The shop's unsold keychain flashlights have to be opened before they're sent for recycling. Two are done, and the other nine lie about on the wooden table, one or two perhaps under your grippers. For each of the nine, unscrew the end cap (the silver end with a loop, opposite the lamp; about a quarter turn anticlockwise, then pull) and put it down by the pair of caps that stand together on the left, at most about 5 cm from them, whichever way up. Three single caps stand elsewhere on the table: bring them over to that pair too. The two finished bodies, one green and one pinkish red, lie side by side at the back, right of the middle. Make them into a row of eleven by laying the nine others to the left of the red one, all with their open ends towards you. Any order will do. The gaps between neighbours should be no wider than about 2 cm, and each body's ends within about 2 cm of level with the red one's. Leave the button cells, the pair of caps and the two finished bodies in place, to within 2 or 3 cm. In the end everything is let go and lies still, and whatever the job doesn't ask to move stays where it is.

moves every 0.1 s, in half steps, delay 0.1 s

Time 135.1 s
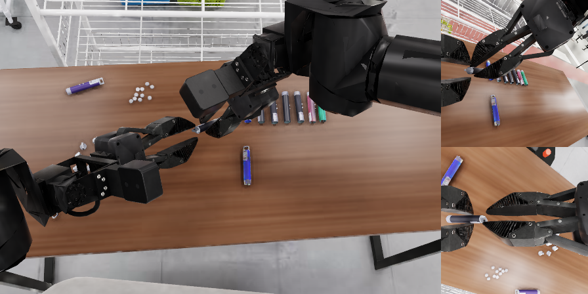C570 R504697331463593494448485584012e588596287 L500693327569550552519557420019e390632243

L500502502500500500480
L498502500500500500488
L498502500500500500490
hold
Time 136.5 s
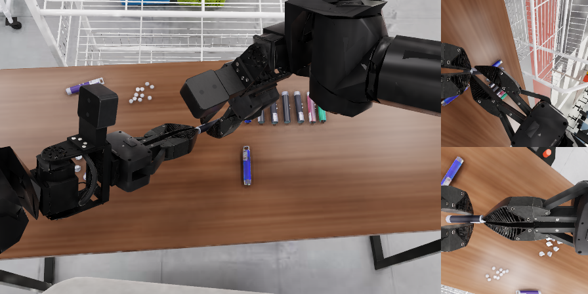C570 R504697331463593494448485584012e588597287 L500693327570550552572448454002e395643236

R500500500 L502502500425446445498e518528474
R500500500 L502502500425446445498e519528472
R502502502 L500500498459470470498
R502502502 L497498494491494493498
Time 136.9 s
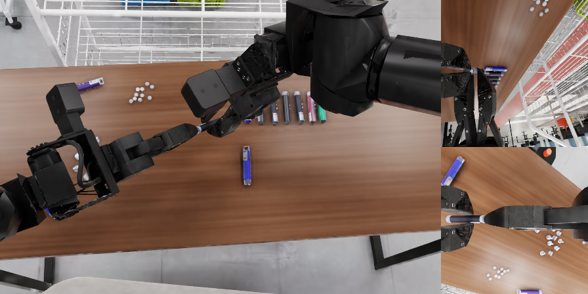C570 R504697332463593494448485584012e588597287 L500693327569550552554416509002e397647231

R511508507 L487494487
R519514514 L476490482
R528518521506494495490 L462500485498502504498
R528518519511484491490 L455508492499502510498
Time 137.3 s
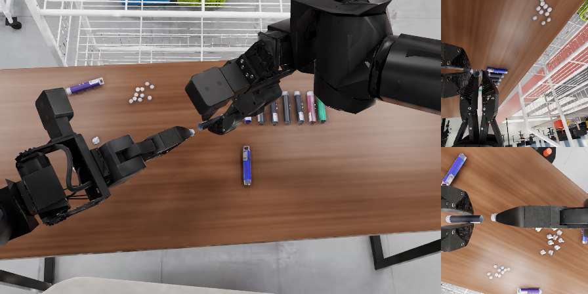C570 R506698334463593495446483582012e587597287 L495693325569551551555417510002e395646229

R526520518515478489490 L451514496497504514498
R524518520517474488490 L453516496495506514498
R526518522517472486490 L450518503496504516498
R526516522517472486490 L450520505496504518498
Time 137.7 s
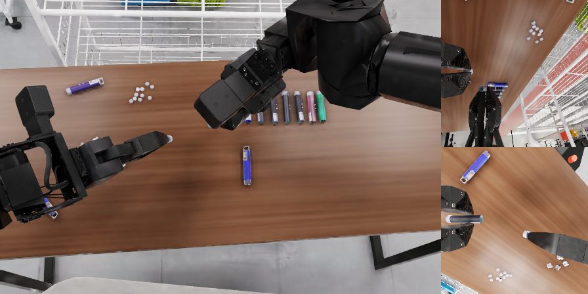C570 R509701337470595499429478567012e585597288 L485697324564560548564424510002e390641229

R524516522517472484490 L454520504496504516498
R524516524515472485490 L452520502496504516498
R524516522515470485490 L452522500496506516498
R526518524515470485490 L454522502496506516498
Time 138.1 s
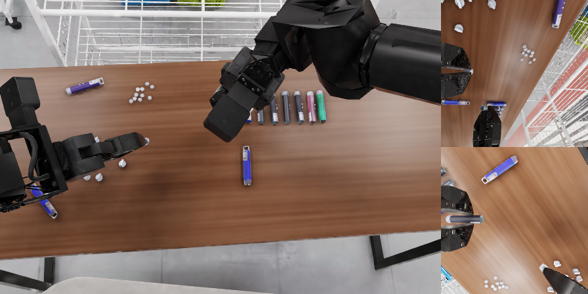C570 R513704341479598505414479547012e581596290 L475701324558569543573432510002e388638232

R524520520513470485490 L458522504496506516498
R522520520513472485490 L464520503496506516498
R520520518512472483490 L470518503496506516498
R517520514512470483490 L476516502496506516498
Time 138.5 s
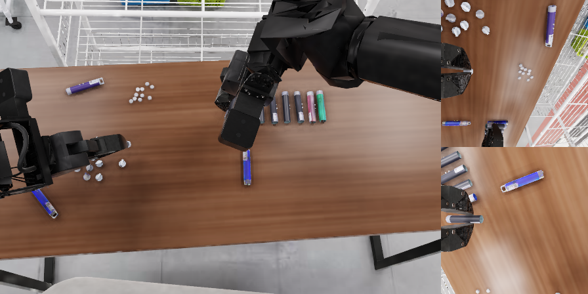C570 R516708344488599510404486524012e576596291 L467706324551577538581442509002e388635235

R515518511512470483490 L484514501494506517498
R513518509510470481490 L486512501493506515498e507490528
R509518507508474483490 L492512501495508513498e507490528
R509516507507480487490 L492514501495508514498
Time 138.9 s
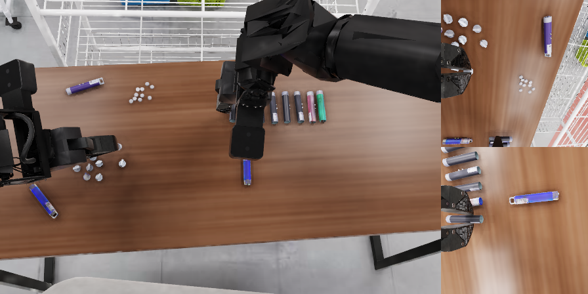C570 R516711345496599515400496501012e571595292 L464709324543584533587452507002e389634240

R511510505505490491490 L498508500497504510498
R509508505 L502506500497504506498
R509512505 L502512498495504509498
R508510503 L504508502497502506498
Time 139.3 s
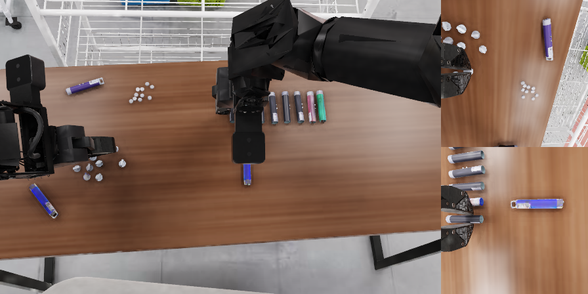C570 R517713346498599517400499496012e568596293 L463711324538588529591459506002e391634243

R508506503 L504506500
R508504503e506514497 L502508500
R508504503500500498514e506514497 L502506500500502500514
R508504503500502498506 L502504498500502500512
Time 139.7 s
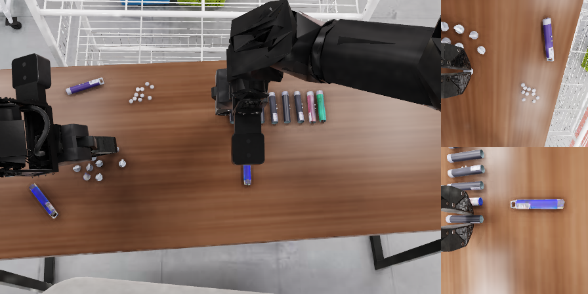C570 R517713345498599517400499495013e569597293 L463713325537588528591460506004e392635244

R509502505 L502500498500500500509
R506502503
R506502503
R506502503
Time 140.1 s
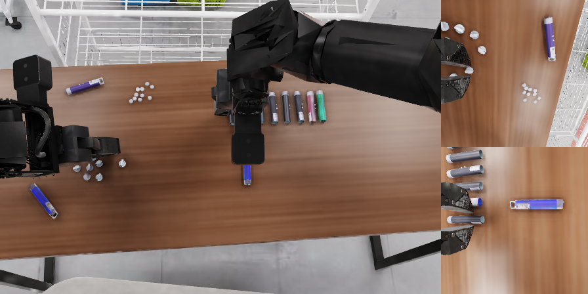C570 R517713345499599517400500496018e569597293 L463713324537589528591460506013e392635244

R506502503
R506502503
R506502503
R506502503
R506502503
R504502502
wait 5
R502486500 L498486498
R502470498 L494472497
R503460488496510504509 L496464498508510499500
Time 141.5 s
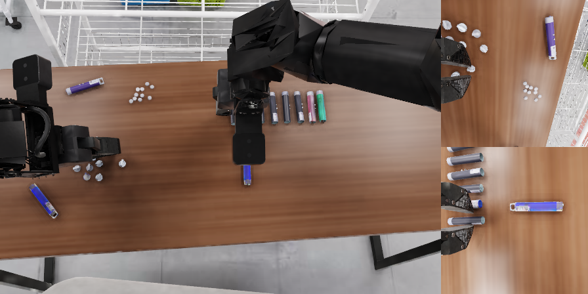C570 R518711345500599517400501496018e571596292 L463710324537589528591460506013e391634243

R504460478493520509509 L504464498516520499500
R509470467491528511507 L512470495520526500506
R508480459489534513500 L516474495522530502506
R509488451487534511500 L520476494524532502505
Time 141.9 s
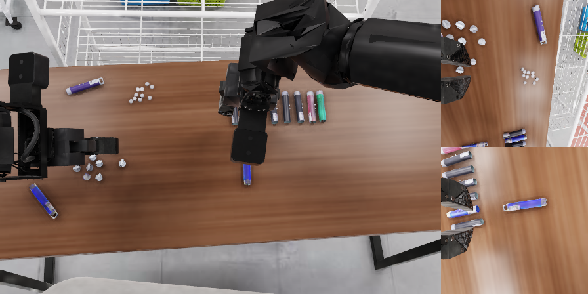C570 R520706339496599511402494517026e579593290 L465704323543584533590460484017e388631242

R511492451487534511500 L520478496524532502500
R508496455487534509500 L524482494524530502500
R508498459485534507500 L524482494526528502500
R503498466485534509500 L525484492526528502500
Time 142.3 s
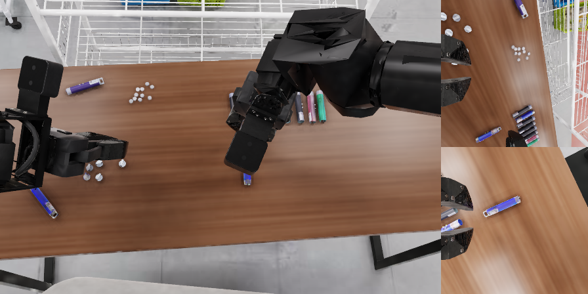C570 R523705330491600502410491543026e588594287 L470699323550578538584467457019e386629240

R506498473485536507500 L525486490526528504500
R506498475484536505500 L525488492526528504500
R504498478484534505500 L527488491526528504500
R504498480484534505500 L525488492527526506500
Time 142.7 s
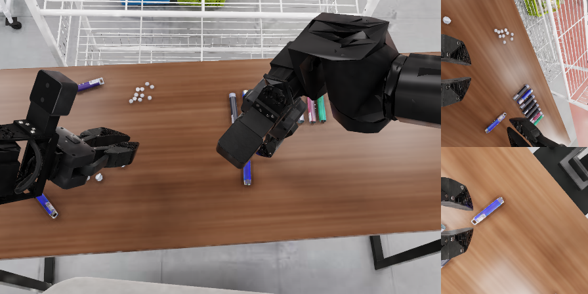C570 R524705324487599494425494566026e593596285 L475696323556570543574480435019e384627237

R502498484484534503500 L525490490529526505500
R501498484484534503500 L521492490528524503500
R501498486484534503500 L519494488529524505500
R503498488484530501500 L517494490529524507500
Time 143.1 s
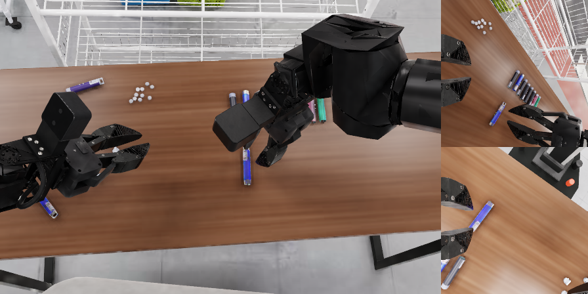C570 R525704321482597486445502583026e595597284 L479693322562562548561500421019e382627235

R501498490488524501500 L517496490527520506500
R500498496494514501500 L509500493516512502500
R498498500489548493500 L507502491518514504500
R496498500481588486500 L508498497529518507500
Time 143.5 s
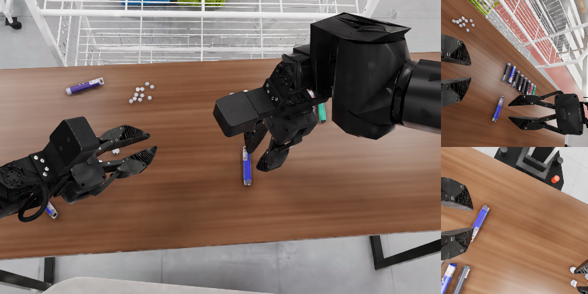C570 R526705319480596482468511594026e594600284 L483691322566555550550517415019e381627233

R492496499480598482500 L509502493525516506500
R492496501480600482500 L507502493521514506500
R492496503480600484500 L502504498538528525500
R494500503478600484500 L498506498556540541500
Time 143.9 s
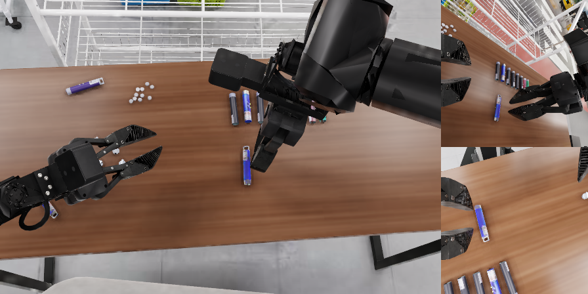C570 R526704319481597483543524587026e588607285 L485690321569550552533542416019e381626232

R494500501476602484500 L496504498559542547500e495480514
R494500497472614484500 L496506496559544547500e496478516
R502498498468632479500e532512481 L498504498533526527500
R512494503463656471500 L494508499505504508500
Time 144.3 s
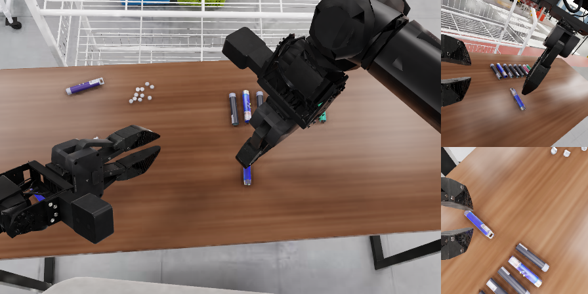C570 R521705319476596485577529557026e585615284 L485691320570550552495575434019e380624234

R534496503463632469500e560500472 L494504503
R555500487461600469500e546500478 L496502502
R558506478467564473500e529498485
R537506485483526486500
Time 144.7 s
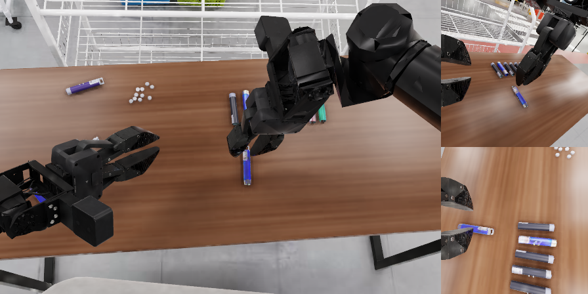C570 R524704320479596483597522503026e590616281 L485691320569550552495575434019e380623234

R508502495 L498502500
hold
hold
hold
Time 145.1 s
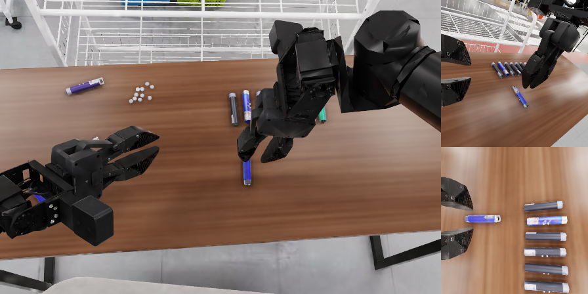C570 R525704319480596482598521502026e591616281 L484691321569550552495575434019e380623234

hold
R494508505
R491520509
R491528507
R494532505
R496530500
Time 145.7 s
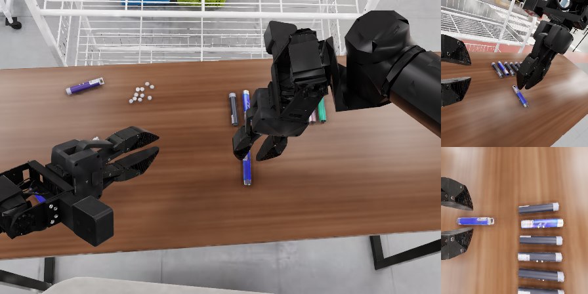C570 R523709321479596482598521502026e588617282 L484691321569550552495575434019e380623234

R500528500
R500522498
R502514498
R502506498500500500473
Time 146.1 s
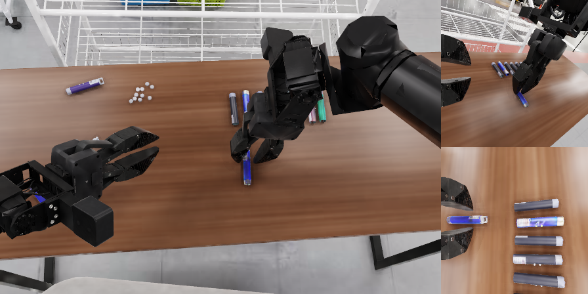C570 R523713321479596482598521502026e585619282 L484691321569550552495575434019e380623234

R502504498500500500473
R500502498500500500482
R502502498500500500488
R502502498500500500488
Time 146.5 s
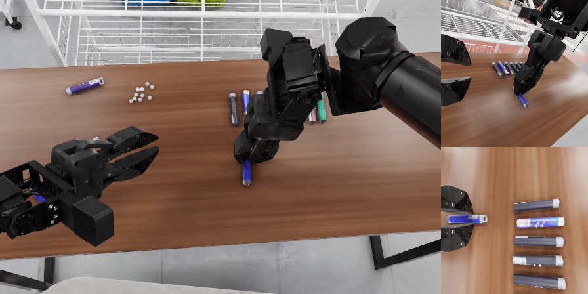C570 R523713321479596482598521502012e585619282 L484691321569550552495575434019e380623234

R502502500500500498488
R502488500
R502474500
R496466504504490504490
R491466507507478507490
R483468512509470511490
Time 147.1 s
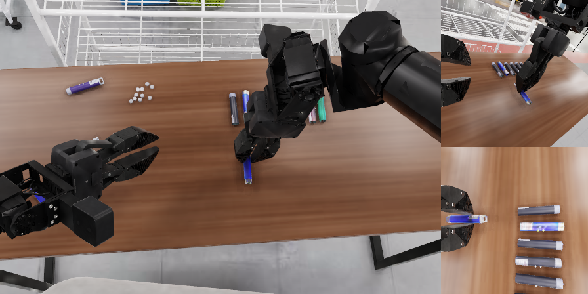C570 R522708321479596482597523510012e585617283 L484691321569550552495575434019e380623234

R479474516513468511490
R477478516513466511490
R473478515511464513490
R471478517513466511490 L506498501506506503500
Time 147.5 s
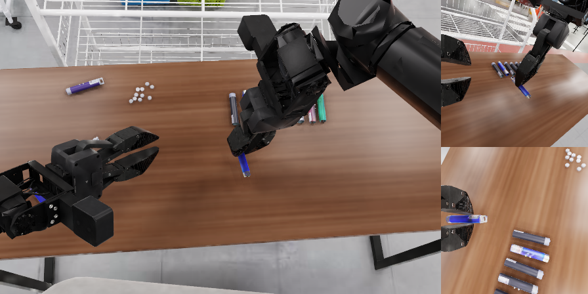C570 R518704324475596485587529540012e581613286 L484691321569550552494576435019e380624234

R471480517513466511490 L512498503513510509500
R469480513513466511490e489466513 L516496502517512510500
R467480515515466511490e495460513 L518496500519514512500
R479486516517464508490 L520496500519514514500
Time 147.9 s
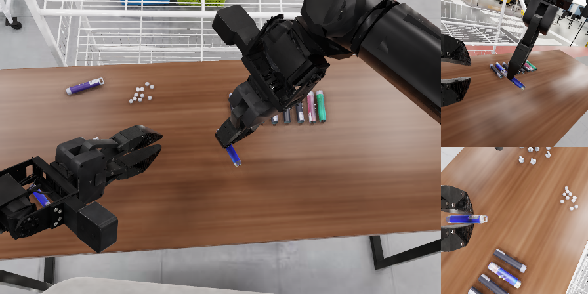C570 R512701327471595488574530560012e578610288 L486690321569550553483582445019e381624235

R479488510515464509490 L522496500517516514500
R478488506515464509490 L520494500519516514500
R481488508515464509490 L518496502519516514500
R485492507515464509490e512472503 L520500500519514514500
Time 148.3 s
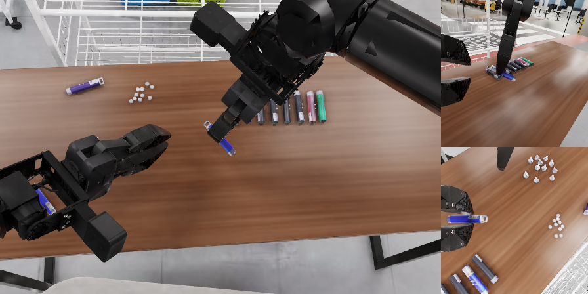C570 R508699329468594490553527581012e579605289 L489690322569551552467586460019e382624238

R486492505517466508490e514472501 L520498504519514514500
R493494507519466506490 L518500502519516514500
R492494505517464506490 L518500504519516514500
R490494501513470505490 L516504504519514514500
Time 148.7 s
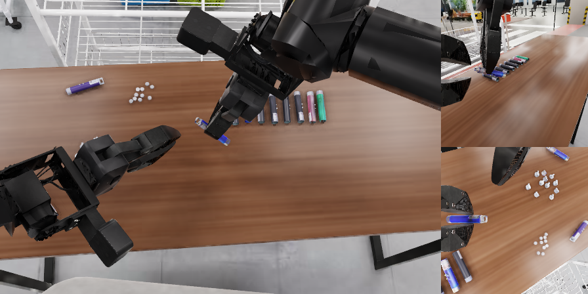C570 R505697331464593493528518594012e582601289 L493689323569550552454586478019e383625240

R492496503513476505490 L516504504519514512500
R496498502508486503490 L510504501509510507500
R502500498518456502490 L510504503509508507500
R500498500533416505490 L513506507513510509500
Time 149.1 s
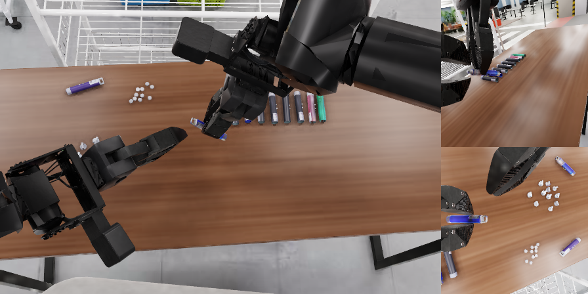C570 R503697332463593494495504600012e584599288 L495690324569550552445583493019e385625243

R503500494520446504490 L510506503507506505500
R508504495520448502490 L506506503
R502500500533418505490 L511506505
R504502496518448502490 L508504503
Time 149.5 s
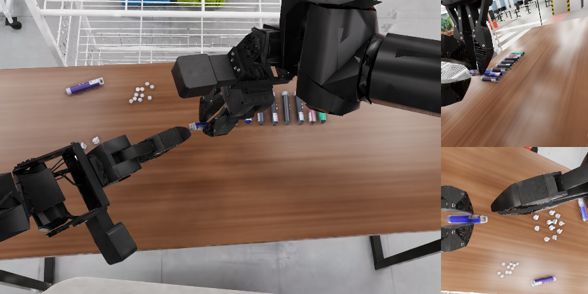C570 R502696331463592493452487587012e587597288 L496691324569550552444583495019e386626244

R510502501504490500490 L504502502
R502498504
hold
hold
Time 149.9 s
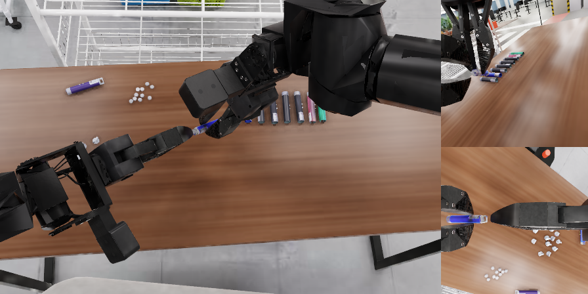C570 R504697331463593493448485584013e587596287 L497691325569550552444583495019e387627245

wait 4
L504504502
L507510505
L509512507
L509512507
L511510507
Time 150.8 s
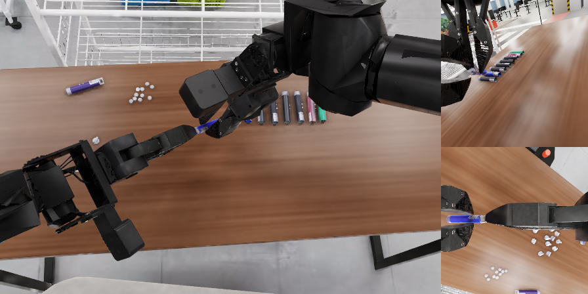C570 R504697331463593493448485584013e587596287 L499693326569550552444583495019e388628246

L511508505
L506504503500500500480
L502502500500500500480
L500500500500500500488
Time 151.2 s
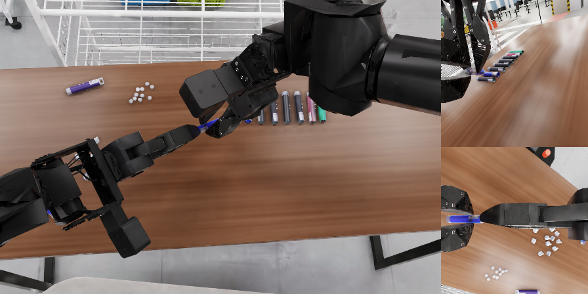C570 R504697331463593494448485584013e587596287 L500694327569550552444583495004e390629247

L500500500500500500495
hold
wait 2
L500500500468478475498
L500500500435454450498
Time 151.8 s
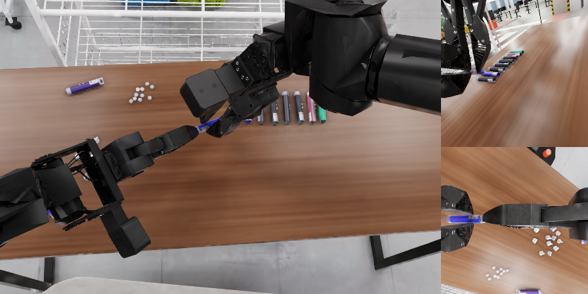C570 R504697331463593494448485584013e588596287 L500694327570550552451586482002e390630246

L500502500427446445498
L500502500427446447498
L498502498427446447498
L498502498427446445498
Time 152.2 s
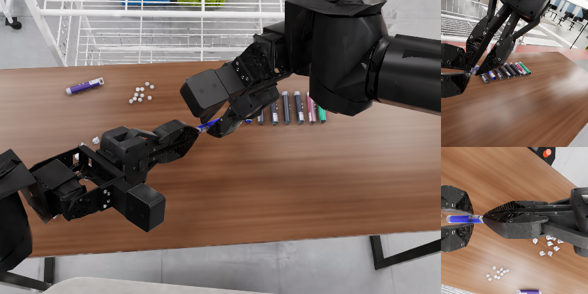C570 R504697331463593494448485584013e588596287 L500694327570550552505568427002e391635242

L498502500427446445498
R500500500 L498502500427446447498e512524483
R500500500 L498502500427446447498e514524483
R500500502 L498502500427448447498
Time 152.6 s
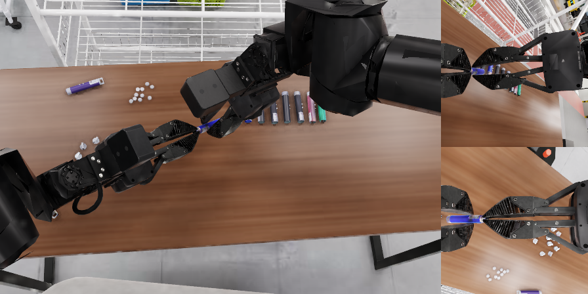C570 R504697331463593494448485584013e588596287 L500694327569550552556508417002e393640238

R502502502 L496502498457470470499
R502502504 L492500497491492493499
R509506509 L483494488
R513512515 L474490482
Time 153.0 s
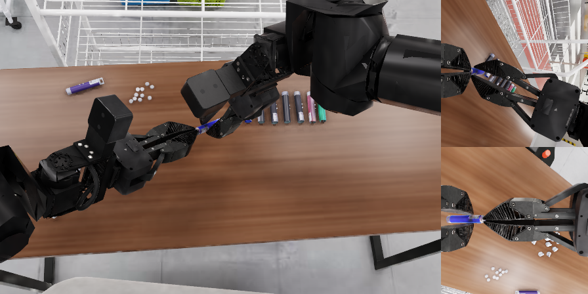C570 R504697331462592493447485584013e587596287 L499693326569550552566485426001e394642234

R518516520507494493490 L460500482496500504499
R518516518511486489490 L450504483497502508499
R516516517513478487490 L446514483495502514499
R516514523517476484490 L448516483495502514499
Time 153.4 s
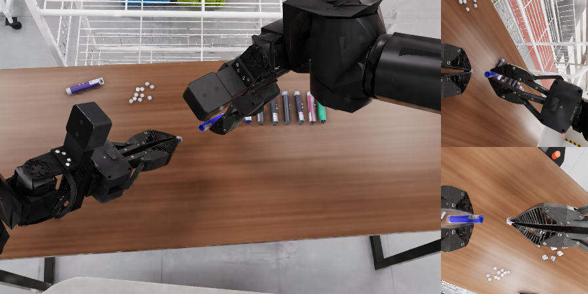C570 R506699334468594496438482577012e585596288 L489696322567556549566487426001e388638232

R516514521516474482490 L451514487495502514499
R514514521516474480490 L447518487493502515499
R514514523514474481490 L449516487493504515499
R514514521512472481490 L447520487496504516499
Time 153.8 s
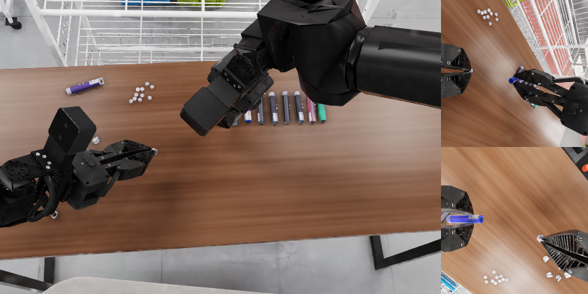C570 R507702337479598501422483560012e579595290 L478700318561565545566490425001e384633231

R516514525512474481490 L453518488495504514499
R514512523512474481490 L455520488493504515499
R514514523512474479490 L459516492494502517499
R514514523512474479490 L465516493494502517499
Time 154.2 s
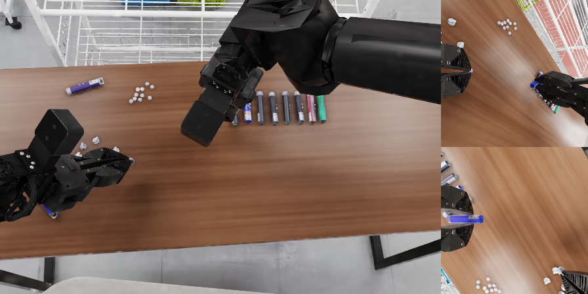C570 R508704341493600507408491538013e570594293 L468705315553575540564495424001e382629231

R514516521510472479490 L473512494495504514499
R514516521508472479490 L478512496495504514499
R514518521508474477490 L482512496493504515499
R514518519508474477490 L488512497493504513499
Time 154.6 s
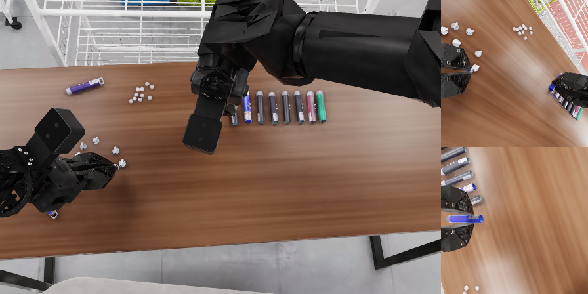C570 R509707344506599512402504518013e562595293 L463708314546582534562498422001e383628235

R511520511506472477490e466526499 L488512501493504513499
R511518509504476480490e472532499 L492512501495504513499e511496529
R502514504501488490490 L496504502499502508499
R503512506503488490490 L498508500497502508499
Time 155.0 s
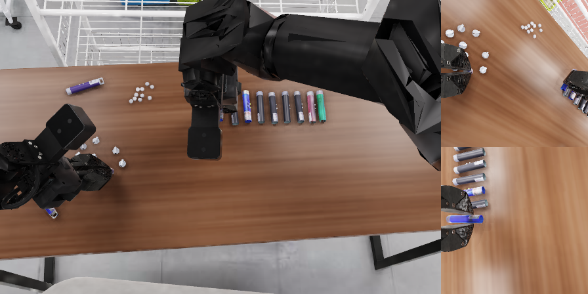C570 R510710345514598515401514503013e556598293 L462710314541586531561500421001e385628239

R507514509505484486490 L500512500495504509499
R507512505503490490490 L502506504496502504499
R509510505e504526496 L498506504
R511512507e512532497 L500508502
